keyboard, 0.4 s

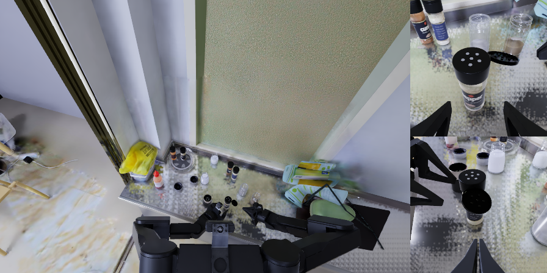R 258 1179 438, -76 40 52, 57 1 82, 2. L 135 1190 449, 65 41 64, 70 0 -71, 54. Camera 1275, 2 77 64, 100 -3 0

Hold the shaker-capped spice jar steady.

R> a3 f7 w4 i1 j1 x2 L> a1 f1
